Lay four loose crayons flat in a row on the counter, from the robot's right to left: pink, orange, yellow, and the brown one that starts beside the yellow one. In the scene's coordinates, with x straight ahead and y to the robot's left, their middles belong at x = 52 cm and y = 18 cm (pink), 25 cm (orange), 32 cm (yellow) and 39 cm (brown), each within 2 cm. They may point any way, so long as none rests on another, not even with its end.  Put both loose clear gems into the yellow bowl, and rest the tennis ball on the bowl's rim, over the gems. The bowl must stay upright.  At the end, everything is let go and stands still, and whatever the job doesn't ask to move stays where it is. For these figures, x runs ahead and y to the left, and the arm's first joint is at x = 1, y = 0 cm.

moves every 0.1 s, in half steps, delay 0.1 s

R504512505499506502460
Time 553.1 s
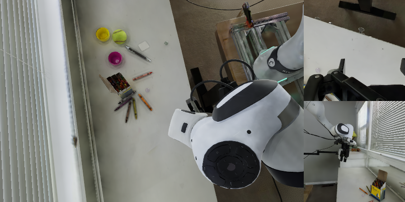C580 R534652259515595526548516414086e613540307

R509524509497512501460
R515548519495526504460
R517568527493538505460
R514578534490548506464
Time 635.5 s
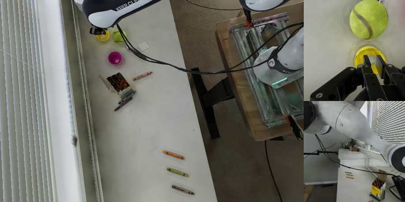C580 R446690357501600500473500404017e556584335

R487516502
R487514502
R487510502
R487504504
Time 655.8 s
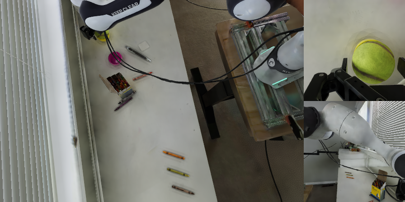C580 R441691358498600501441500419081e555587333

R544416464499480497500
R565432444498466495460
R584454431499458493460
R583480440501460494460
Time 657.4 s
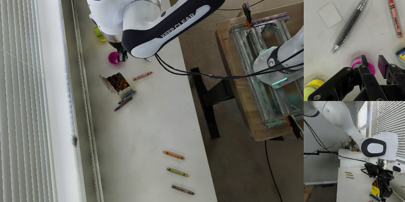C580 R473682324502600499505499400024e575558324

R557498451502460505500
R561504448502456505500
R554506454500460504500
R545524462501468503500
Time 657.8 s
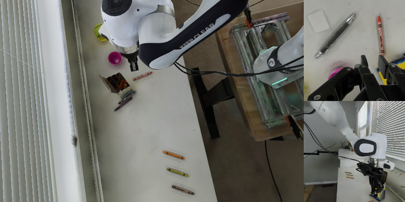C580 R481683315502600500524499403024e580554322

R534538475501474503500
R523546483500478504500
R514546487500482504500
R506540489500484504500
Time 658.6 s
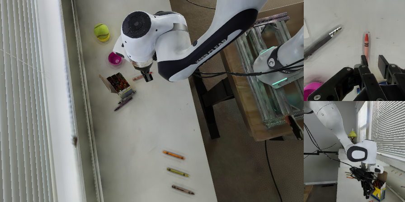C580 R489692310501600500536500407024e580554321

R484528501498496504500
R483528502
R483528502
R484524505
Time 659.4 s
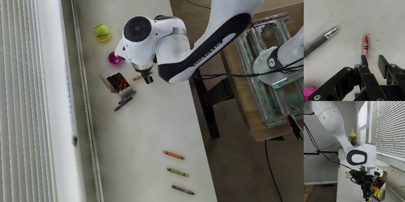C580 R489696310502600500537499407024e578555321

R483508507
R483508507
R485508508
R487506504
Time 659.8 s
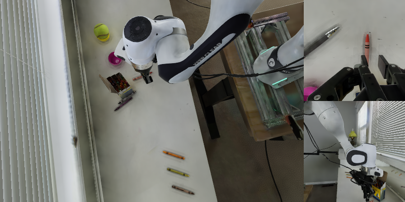C580 R488697310500600500537500407024e577556321

R489502503
R491500500
R494498499
hold
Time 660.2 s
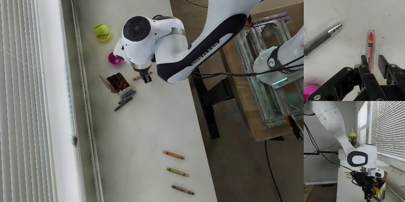C580 R487697311500600500538500407024e576556322

hold
hold
hold
hold
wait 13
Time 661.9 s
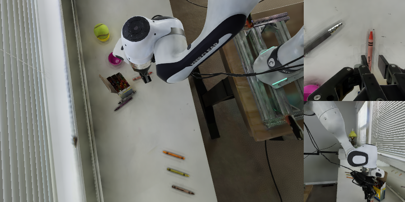C580 R487698311500600500538500408024e576557322

R500508500
R500514500
R499518502500502500500
R498522499
R496524500
R494520499
R492520498
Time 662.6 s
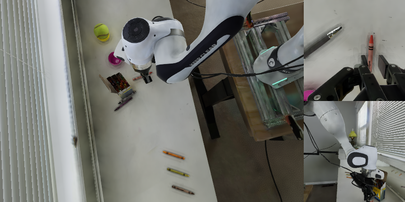C580 R488700311502600500538499407024e575557322

R489520499
R488516498
R486514497
R483510498502502505500
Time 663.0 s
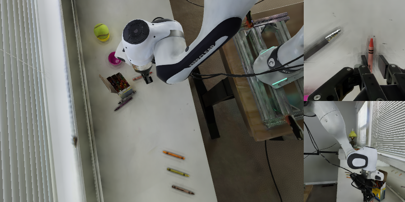C580 R489701311503600500538499407024e574558322

R483508498501502507500
R485508499501502507500
R486508497499502506500
R489508499
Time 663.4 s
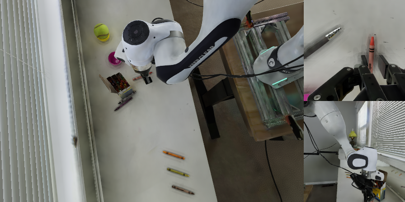C580 R488702311501600500538500407024e574559321

R494506499
R496502500
hold
hold
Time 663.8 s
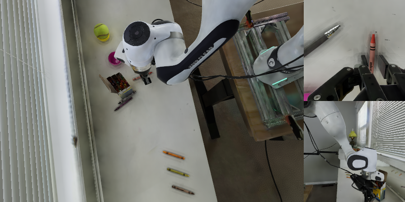C580 R487703310500600500537500407024e573559322

hold
hold
R502500501500500500476
R502500501500500500476
R502500501500500500479
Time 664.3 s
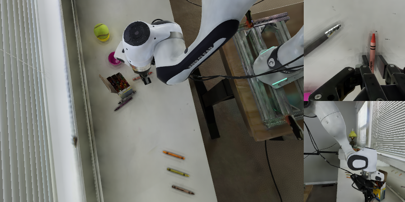C580 R487703311500600500537500407012e573559322

R502500501500500500488
R502500501500500500494
R502500501500500500494
R502500501500500500494
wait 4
R503480499
R503460499
R521436477500508500494
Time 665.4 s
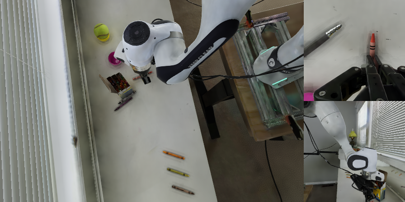C580 R487702311499600500537500407006e574558321

R539414455501514498494
R561426430500522496494
R576444416500526496494
R584466408498528495494
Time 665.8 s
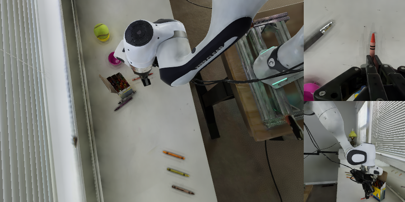C580 R489694304498600500529501404007e579555319

R570480431498520495494
R562484433498520495494
R555486429499524497494
R553486417498528499494
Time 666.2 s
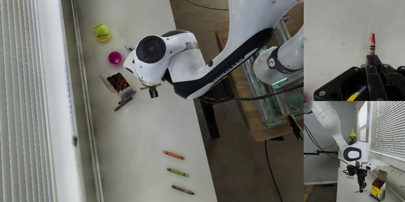C580 R497693294500600501518501402007e583552315

R543484430498520499494
R542484425498520499494
R540484424498524499494
R541486413498526499494
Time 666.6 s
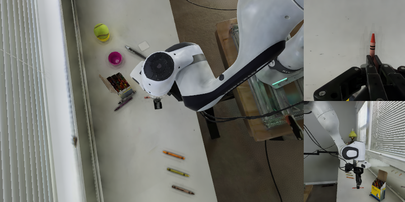C580 R502693281500600501506501400007e585551311

R536486431498520499494
R536486426498520499494
R535486424500524500494
R536486413500526500494
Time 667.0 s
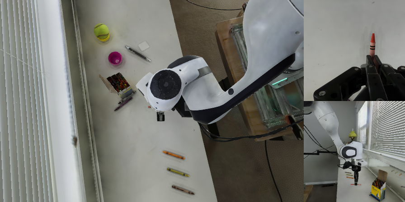C580 R505693272500600500496500400007e585551308

R532486431500520500494
R529486427500520500494
R525488423500522500494
R524488411500524500494
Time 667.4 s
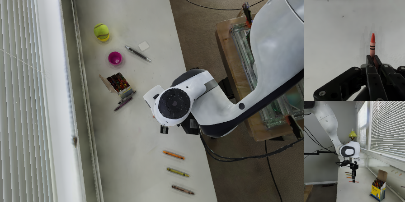C580 R509693261500600500485500401007e586551305

R519490429500518500494
R516508434501516498494
R514522444501514498494
R509530448501514498494
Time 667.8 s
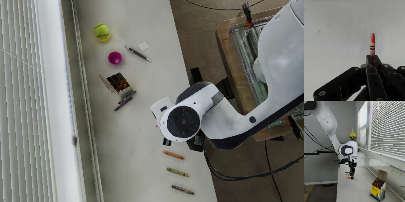C580 R512693251499600500476500403007e586551301

R505532451501512498494
R503528456501510498494
R499520468501506498494
R495518479
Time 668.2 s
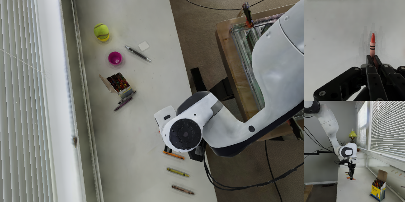C580 R514697245500600500470500404007e584554299

R494518486
R494520490502502501494
R496520491
R497520489
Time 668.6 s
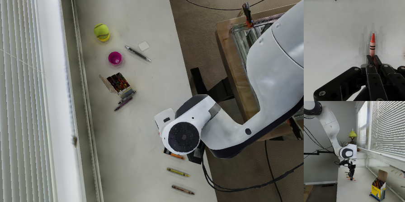C580 R514699244500600500469500405007e582555298

R497520489
R497516489
R496510491
R496504491
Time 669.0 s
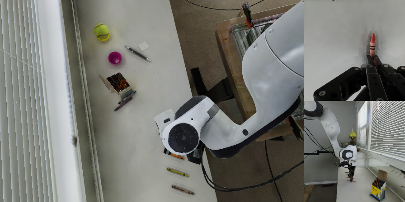C580 R514702243500600500469500405007e580556297

R495500493
R495500493
R498500495
R500502496
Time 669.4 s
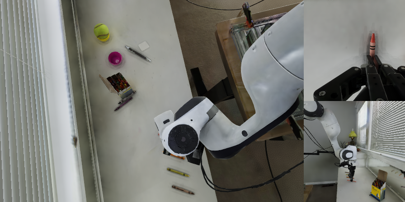C580 R514702243500600500469500405007e580557296

hold
hold
hold
hold
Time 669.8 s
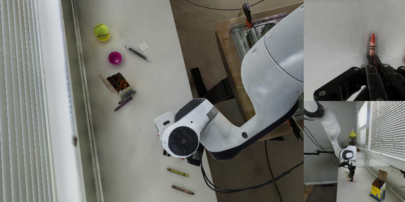C580 R514702243500600501469501405007e580557296

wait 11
R500498500498502499518
R500498500498502499518
R500498500500500500517
R502498501500500500508
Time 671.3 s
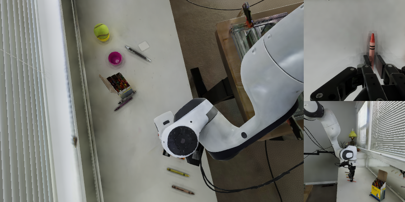C580 R514702242500600500469500405025e580557296

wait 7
R502480501
R502462501
R503424490500500500540
R505392482499500502540
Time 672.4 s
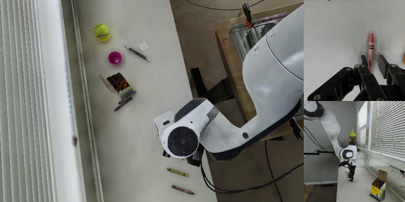C580 R514699242500600501468501405027e583555296

R510372464499498502540
R513368453499498502540
R514390456500498500540
R511418461498498499534
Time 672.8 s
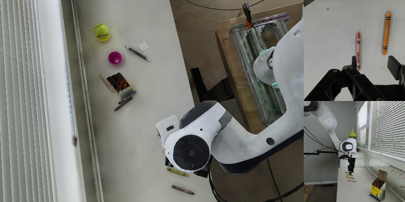C580 R515680236500600501469500405063e590550298

R508456477498500499525
R502484488498500499516
R500500496500500500507
R497504496
